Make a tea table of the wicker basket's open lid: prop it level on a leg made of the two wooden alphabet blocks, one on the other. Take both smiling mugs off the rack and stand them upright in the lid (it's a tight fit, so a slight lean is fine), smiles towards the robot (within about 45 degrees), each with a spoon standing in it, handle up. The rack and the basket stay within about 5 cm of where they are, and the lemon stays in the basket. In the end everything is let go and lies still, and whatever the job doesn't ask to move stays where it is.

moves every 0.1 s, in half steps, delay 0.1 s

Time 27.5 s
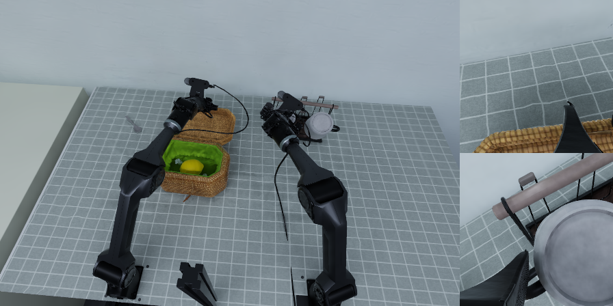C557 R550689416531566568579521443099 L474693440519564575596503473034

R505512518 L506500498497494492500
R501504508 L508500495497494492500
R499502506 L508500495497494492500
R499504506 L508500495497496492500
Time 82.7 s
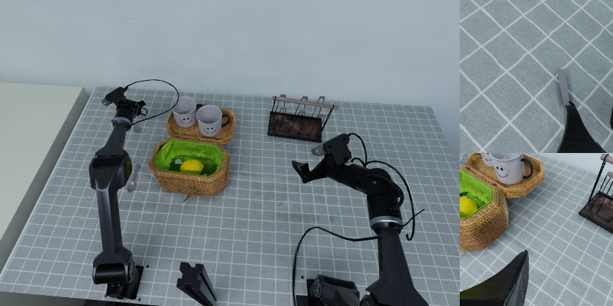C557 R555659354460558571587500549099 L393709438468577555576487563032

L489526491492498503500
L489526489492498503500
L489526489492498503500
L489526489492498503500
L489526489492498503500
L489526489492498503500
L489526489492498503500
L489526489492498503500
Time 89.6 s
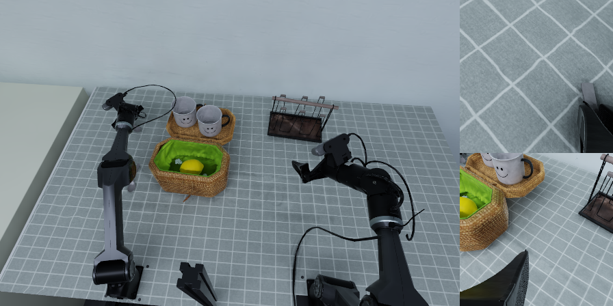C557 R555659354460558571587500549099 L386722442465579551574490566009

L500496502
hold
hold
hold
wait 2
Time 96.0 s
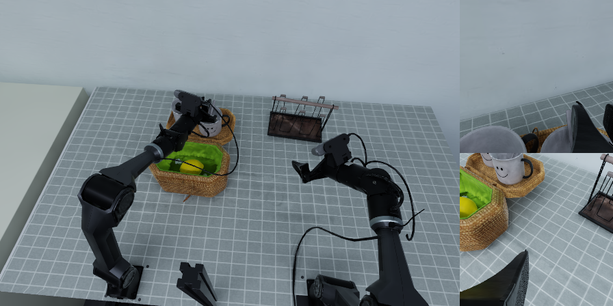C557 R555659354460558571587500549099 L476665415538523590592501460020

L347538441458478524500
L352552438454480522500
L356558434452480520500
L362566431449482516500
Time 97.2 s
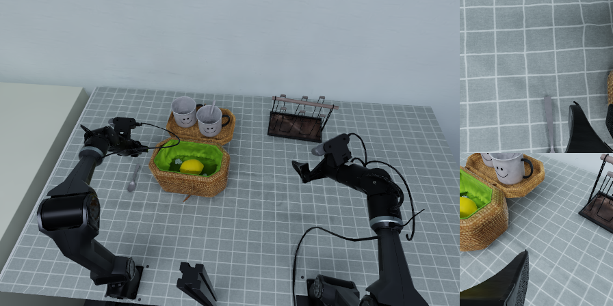C557 R555659354460558571587500549099 L413699381509593537599495488024

L456574452452494482500
L476540472471496488500
L489516487485498493500
L496502494494500497500
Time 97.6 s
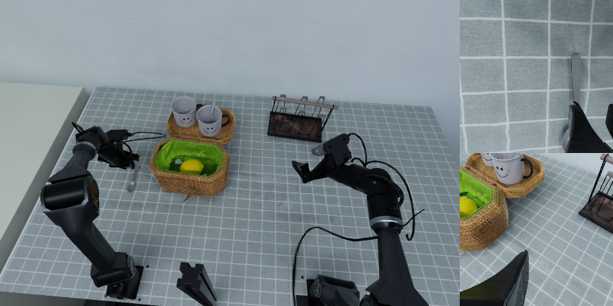C557 R555659354460558571587500549099 L406711374515598514599485494024

L498500496
L496500496
L496500496
L496502496
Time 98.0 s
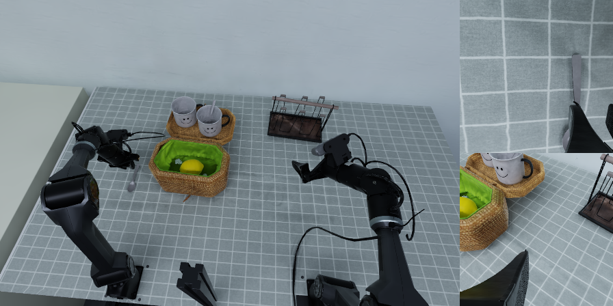C557 R555659354460558571587500549099 L406711375516598513599485493024

L498502496
L498500496
L498500496
L496500496
L496500496
L498500496
L500522502
L504544506
L507556507496502498500
L506556505
L510550503
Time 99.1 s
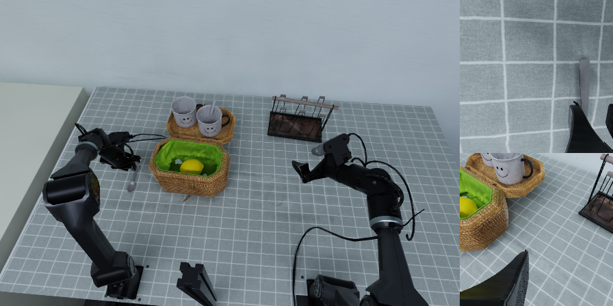C557 R555659354460558571587500549099 L406716376516598512599485494024

L510544501
L506530500
L504518498
L502510496
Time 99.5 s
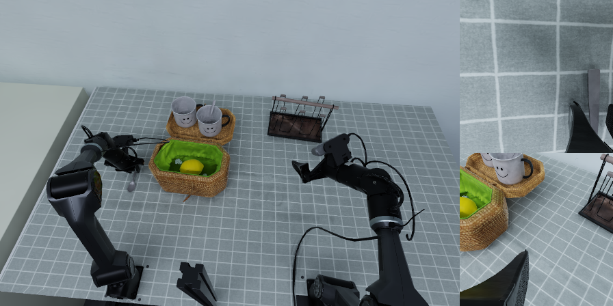C557 R555659354460558571587500549099 L407722377516598512599485493024

L503508494
L503508494
L503508494
L503506494
L501506494
L503508494
L503508494
L503506494
L501506494
L501506494
L501508494498500498493
L501508494498500498493
L501508494498500498488
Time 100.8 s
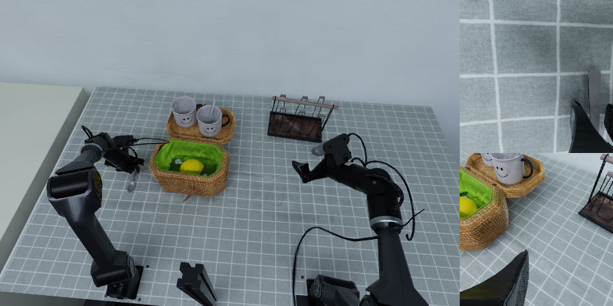C557 R555659354460558571587500549099 L407722377516598513599484493020

L501508494498500498491
L501508494498500500487
L500508494498500500491
L500508494498498500492
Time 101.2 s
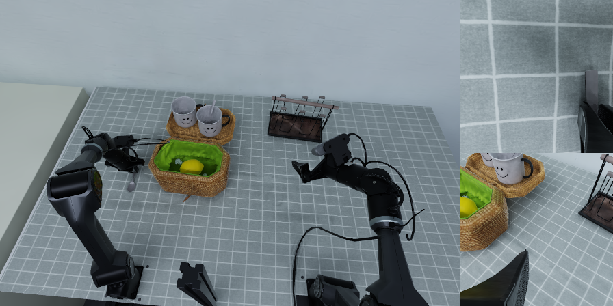C557 R555659354460558571587500549099 L407722377517598513598484493008

L500508494496498500492
L500498494496498500492
L500490494
L500490494
L500492496
L500492496
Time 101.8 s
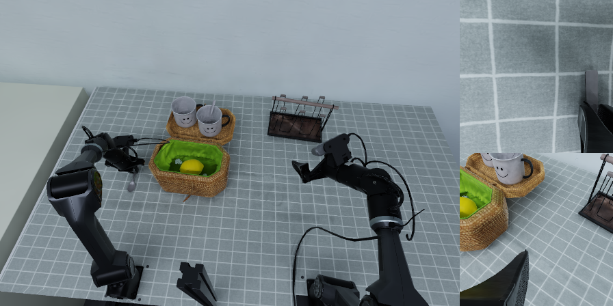C557 R555659354460558571587500549099 L407722376517598513598484493008

L500492496
L498492496
L498492496
L498492496
L498492496
L498492496
L498492498
L498492500
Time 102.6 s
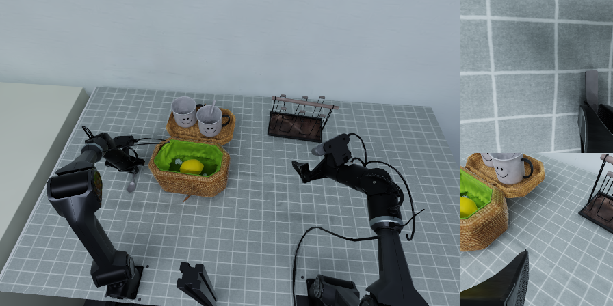C557 R555659354460558571587500549099 L407722376517598512598484493008

L498494500
L498494500
L498494500
L498494500
L498494500
L500494500
L500496500
hold
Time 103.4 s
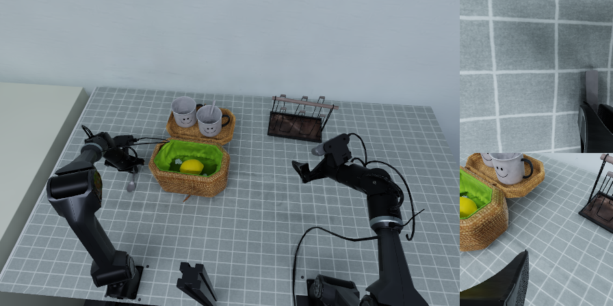C557 R555659354460558571587500549099 L407722376516598512599484494008

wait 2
L498480498
L494460495
L494420502510502501492
L495390512518502504492
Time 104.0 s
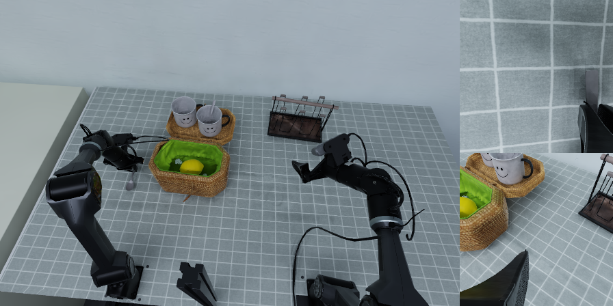C557 R555659354460558571587500549099 L407717376516598512599484493008

L509372539535502509492
L523370560545502514492
L541378579553504514492
L550382592559504513492
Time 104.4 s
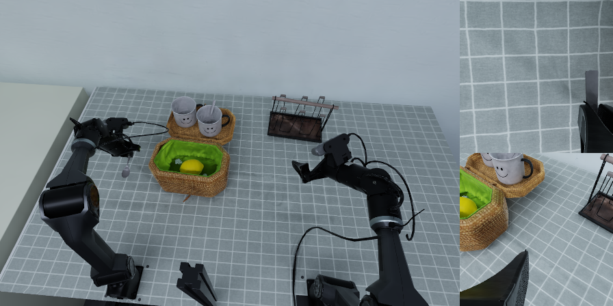C557 R555659354460558571587500549099 L410697382512595530599491488008

L556386600561502509492
L563388603561500505492
L571392606560502501492
L575398608558502499492
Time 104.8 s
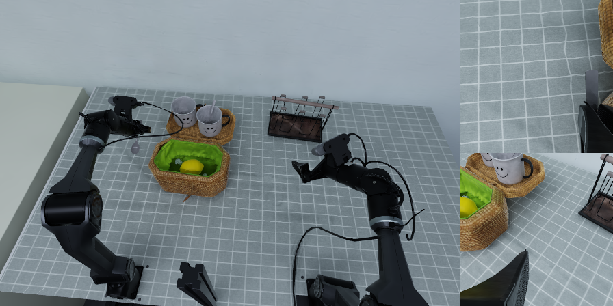C557 R555659354460558571587500549099 L420679397509581558599501484008

L583408609556504495492
L588420611553504492492
L596436612551506490492
L602444612549506488492
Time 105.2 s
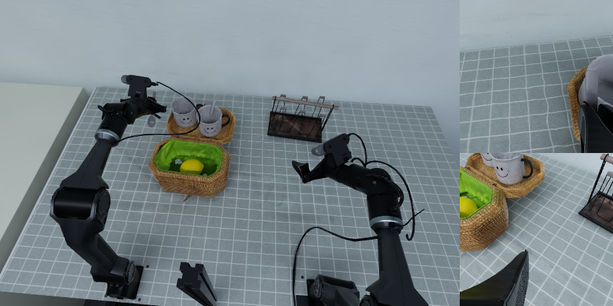C557 R555659354460558571587500549099 L435663414513560579598504482008

L605460608547508484492
L607472603545510482492
L576510574531508487493
L546542546519504492492
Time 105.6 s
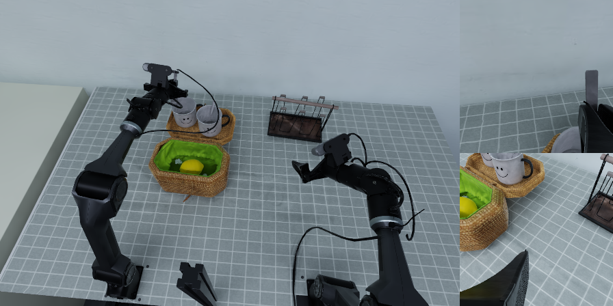C557 R555659354460558571587500549099 L453658431521538590597501477008

L516558525510500497492
L503566514
L501570508
L500572506
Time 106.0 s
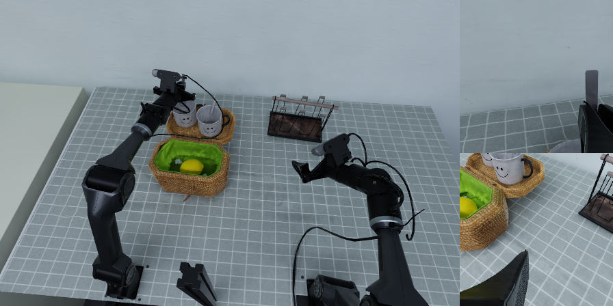C557 R555659354460558571587500549099 L457666435523533592597500476008

L500572506
L499572506
L498550504
L498530504
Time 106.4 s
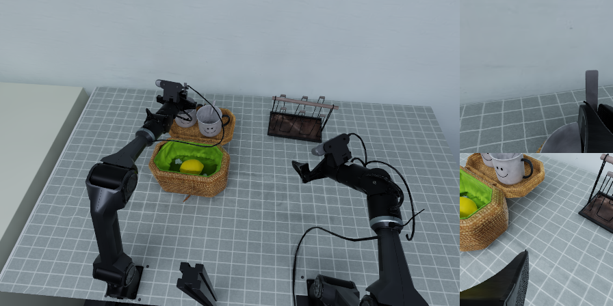C557 R555659354460558571587500549099 L457676435523533592597500476008

L500512502
L500506502
L500508502
L498508502
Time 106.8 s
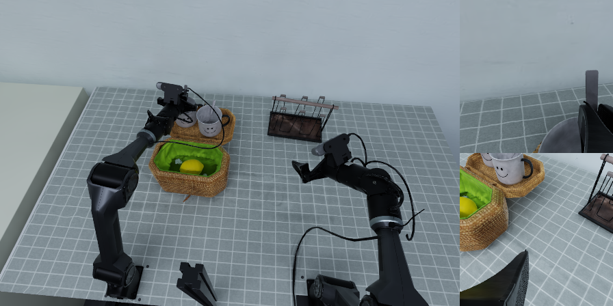C557 R555659354460558571587500549099 L457678435523533592597500476008

L498508502
L498508502
L498510502
L498510502
L498510502
L498510502
L498510502
L498518504
L498526504
L498524502500500500514
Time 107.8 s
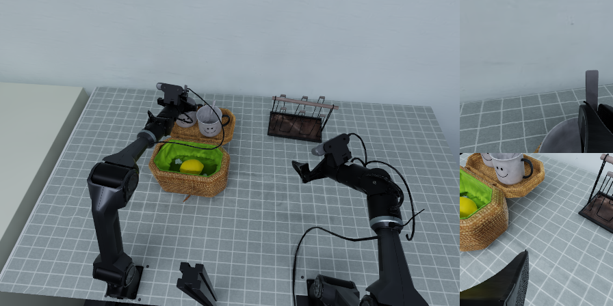C557 R555659354460558571587500549099 L457679435523532592597500476008

L498514502500500500512
L498506502500500500509
L498504502
L496504502
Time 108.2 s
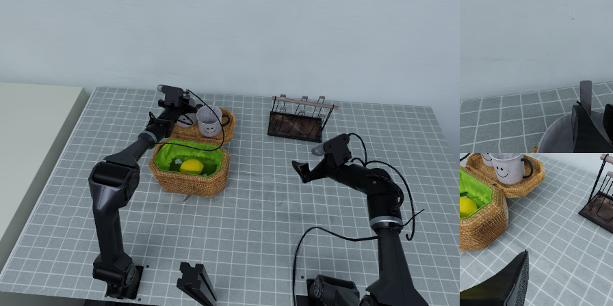C557 R555659354460558571587500549099 L457680435523532592597500476019

L496504502
L493486491
L490466479
L482432453
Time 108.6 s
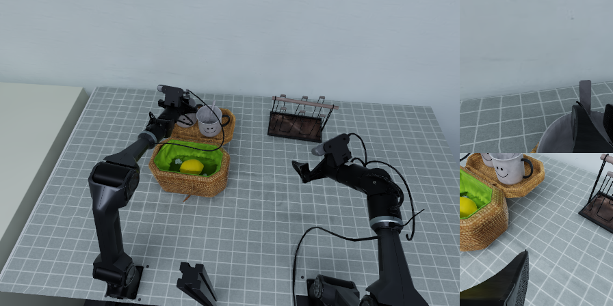C557 R555659354460558571587500549099 L457680435523532592597500476020

L475404436498498500500
L444412424490494501500
L419432420480490504500
L395462420472486506500
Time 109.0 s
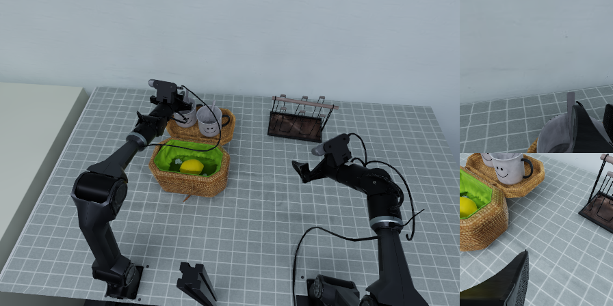C557 R555659354460558571587500549099 L453665425522533592597500477020

L383480419468484507500
L383486419468484505500
L385488417468482503500
L387486417470482502500
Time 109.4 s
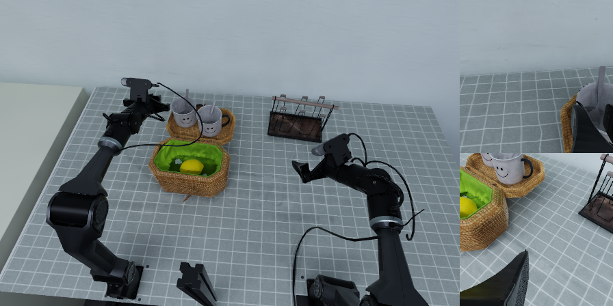C557 R555659354460558571587500549099 L434659412512548587599500486020

L387486415472482502500
L406488430476484500500
L425490442480488500500
L459494465488494499500
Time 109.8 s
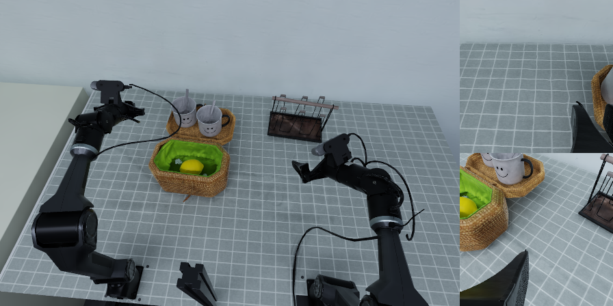C557 R555659354460558571587500549099 L416657400503560580600501496020

L483492483
L494490495
L496490496
L496490496
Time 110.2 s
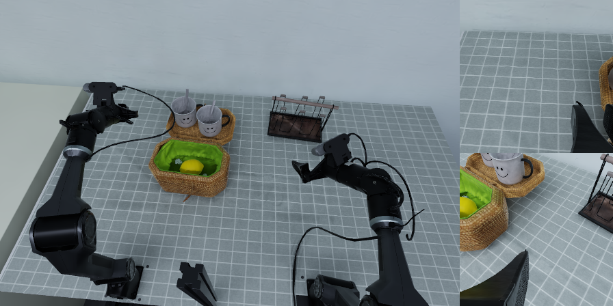C557 R555659354460558571587500549099 L413657397501563578600500498020

L496490496
L498490496
L498490496
L498490496
L498490496
L498490498
L498492498
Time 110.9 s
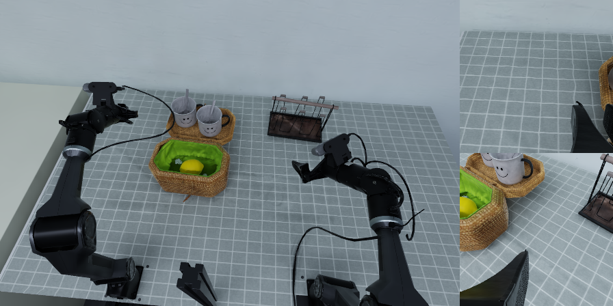C557 R555659354460558571587500549099 L413657397502563578600500498020

L498492498
L496494498
L496494498
L498492498
L498494498
L498494498
L498494498
L498494498
L498492498
L498494498
L498494498
L498494498
L498494498
L498492498
L498494498
L498496500
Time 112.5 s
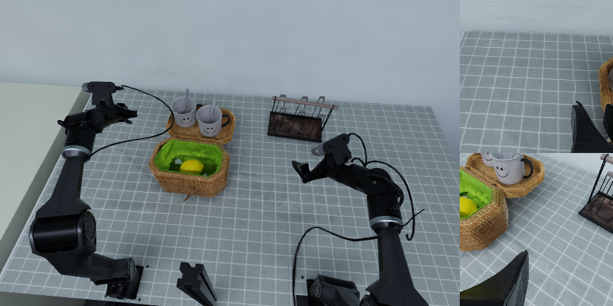C557 R555659354460558571587500549099 L413656397502563578600500498020

hold
hold
hold
hold
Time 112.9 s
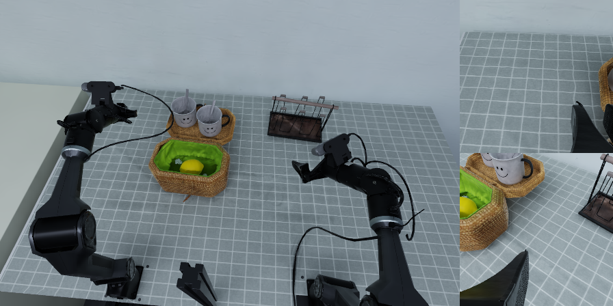C557 R555659354460558571587500549099 L412656397502563578600500498020

done
